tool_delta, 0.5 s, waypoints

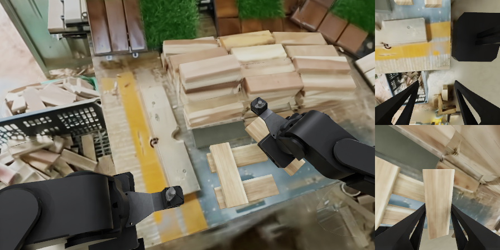R 268 520 224, 10 95 28, 73 -26 63, 48. L -47 468 51, 19 98 5, 24 0 -97, 72. Camera 583, 11 89 45, 99 -12 0

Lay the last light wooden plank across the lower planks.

R488455502497489539486 L500501500500501501501
